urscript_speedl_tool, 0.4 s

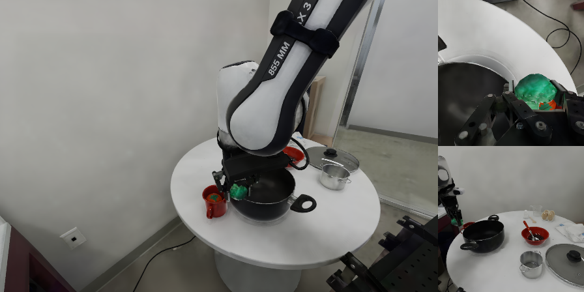R 32 353 355, 0 100 -1, -96 0 -28, 54. Camera 501, -3 47 88, 100 7 0

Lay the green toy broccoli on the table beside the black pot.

speedl(in_tool([0.034, 0.027, 0.110, 0.00, 0.00, 0.36]), a=5)
rq_move(215)
